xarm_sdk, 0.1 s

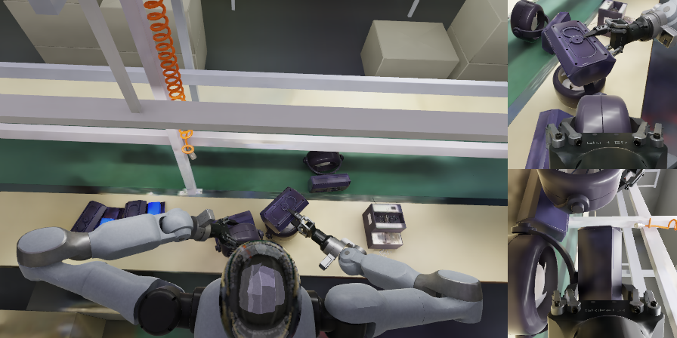R 400 -134 180, 64 77 -6, 4 4 100, 63. L 305 50 200, 18 -69 -70, -94 -34 9, 78. Camera -86 19 1341, 51 0 -86, 3 -100 2
right.set_servo_cartesian([399.5, -134.1, 180.3, 93.3, -0.4, 140.1])
right.set_gripper_position(525)
left.set_servo_cartesian([304.9, 49.7, 200.1, 172.8, -45.0, -64.8])
left.set_gripper_position(655)

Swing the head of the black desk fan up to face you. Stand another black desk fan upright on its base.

right.set_servo_cartesian([402.8, -133.5, 190.7, 92.5, -0.2, 140.1])
right.set_gripper_position(188)
left.set_servo_cartesian([305.6, 46.8, 214.9, 173.8, -45.7, -66.0])
left.set_gripper_position(311)
